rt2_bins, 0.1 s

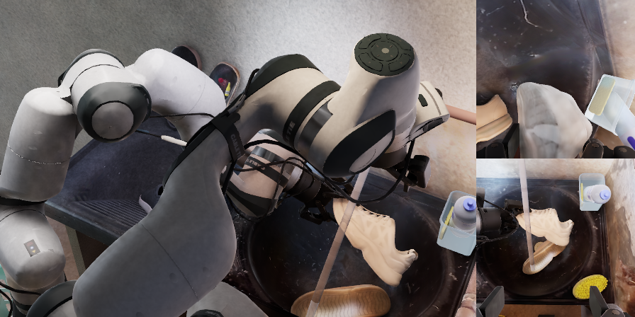R 289 -340 411, 42 1 -91, 0 -100 -1, 89. L 536 -231 53, 34 -72 -60, 46 -43 77, 62. Camera -465 -487 1085, 66 37 -65, 49 -87 0

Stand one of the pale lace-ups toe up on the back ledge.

0 128 128 128 128 128 128 0 128 128 129 128 128 128 182
